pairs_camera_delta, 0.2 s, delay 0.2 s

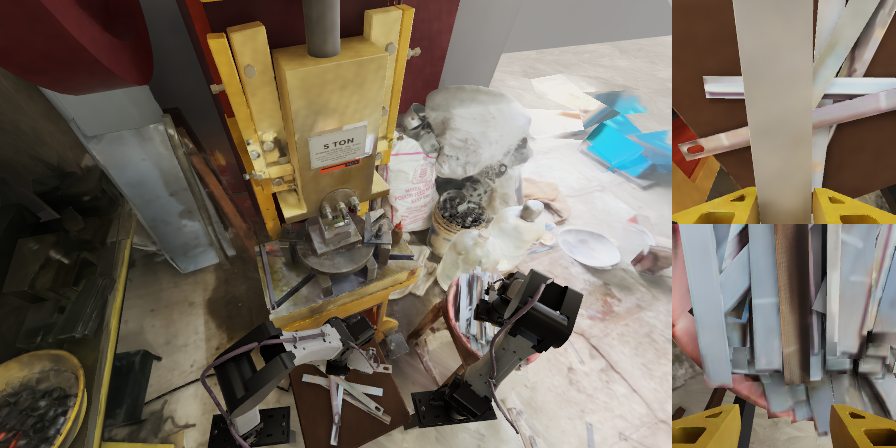R 528 338 941, 7 60 80, 94 24 -26, 38. L 12 430 828, 3 65 76, -14 76 -64, 21. Camera 1603, -3 -64 -77

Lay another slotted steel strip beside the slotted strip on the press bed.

R: position x=+0 y=+0 z=+0 grip=+1 | L: position x=-74 y=-35 z=-36 rotation rx=-0.8 ry=-11.9 rz=-13.4 grip=-21
